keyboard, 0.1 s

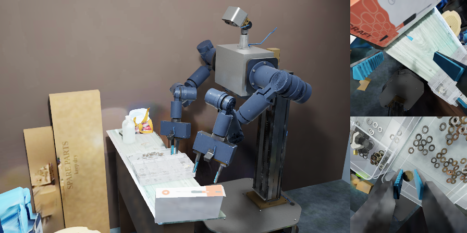R -4 817 1698, -4 97 -26, -81 12 57, 20. L 122 728 1310, -28 95 -9, -84 -20 50, 92. Camera 860, 0 34 94, 100 0 0

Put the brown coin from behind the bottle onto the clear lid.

R> f3 s1 x1
